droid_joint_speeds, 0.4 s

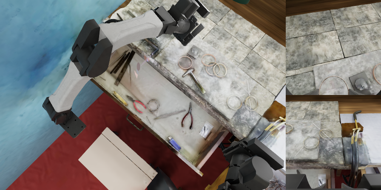R joints 8 79 35 9 6 5, 359 -266 70, 82 1 -57, 1 -100 -1, 31. L joints -13 138 118 -25 1 -1, 590 164 52, 67 -17 -72, -23 -97 1, 58. Camera 149 -7 755, 18 17 -97, 68 -74 -1

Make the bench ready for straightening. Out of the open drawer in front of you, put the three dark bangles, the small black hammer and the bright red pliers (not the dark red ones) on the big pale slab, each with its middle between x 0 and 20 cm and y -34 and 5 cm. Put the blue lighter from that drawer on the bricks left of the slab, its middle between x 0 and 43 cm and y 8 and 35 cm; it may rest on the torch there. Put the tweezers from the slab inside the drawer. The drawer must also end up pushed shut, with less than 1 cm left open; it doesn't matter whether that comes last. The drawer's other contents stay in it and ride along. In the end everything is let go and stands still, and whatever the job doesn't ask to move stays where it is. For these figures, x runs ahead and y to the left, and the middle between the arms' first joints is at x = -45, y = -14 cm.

[0.00, 0.00, 0.00, 0.00, 0.00, 0.00, 0.59, 0.03, 0.26, 0.22, 0.16, 0.00, 0.00, 0.36]
